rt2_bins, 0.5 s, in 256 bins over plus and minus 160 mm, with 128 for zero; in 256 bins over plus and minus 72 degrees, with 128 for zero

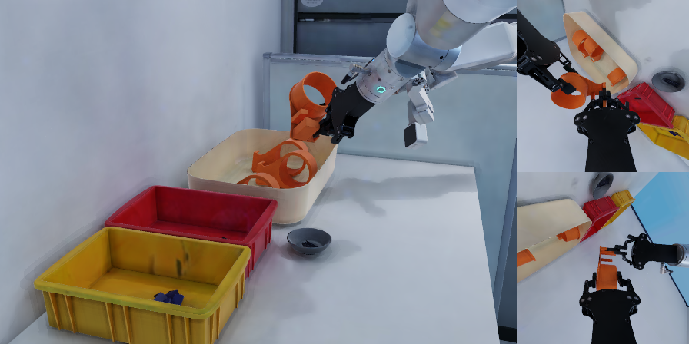R 531 -186 221, 65 74 -19, -55 62 56, 50. L 527 -107 193, 59 -47 -65, -24 67 -71, 8. Camera 339 814 453, 30 -89 -35, -95 -32 0

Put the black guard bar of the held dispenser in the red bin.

0 128 128 128 128 128 128 222 107 145 151 128 128 128 255
